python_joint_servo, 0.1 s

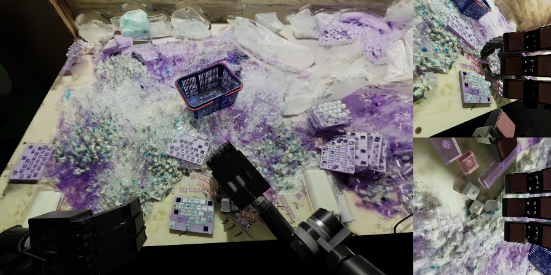R joints 111 -95 -114 -28 -15 -53 -10, 443 -68 14, 21 82 -54, 98 -18 10, 33, tips -23 92 160, -33 124 153, -39 146 130, -37 164 104. L joints 74 75 121 43 -141 -101 -23, 238 158 150, -54 -73 -42, -64 68 -35, 31, tips -19 -100 155, -32 -131 149, -39 -149 123, -38 -168 97. Camera 215 1 619, 53 -3 -85, -3 -100 2
right.servo_j([1.930, -1.658, -1.987, -0.493, -0.268, -0.919, -0.175])
right.gripper.move(0.033)
right.move_thumb(-0.023, 0.092, 0.160)
right.move_index(-0.033, 0.124, 0.153)
right.move_middle(-0.039, 0.146, 0.130)
right.move_ring(-0.037, 0.164, 0.104)
left.servo_j([1.298, 1.307, 2.115, 0.745, -2.464, -1.755, -0.394])
left.gripper.move(0.031)
left.move_thumb(-0.019, -0.100, 0.155)
left.move_index(-0.032, -0.131, 0.149)
left.move_middle(-0.039, -0.149, 0.123)
left.move_ring(-0.038, -0.168, 0.097)

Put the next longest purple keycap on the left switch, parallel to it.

right.gripper.move(0.032)
right.move_thumb(-0.024, 0.092, 0.160)
right.move_index(-0.033, 0.125, 0.154)
right.move_ring(-0.037, 0.165, 0.104)
left.gripper.move(0.030)
left.move_thumb(-0.020, -0.100, 0.156)
left.move_middle(-0.039, -0.148, 0.123)
left.move_ring(-0.038, -0.167, 0.097)
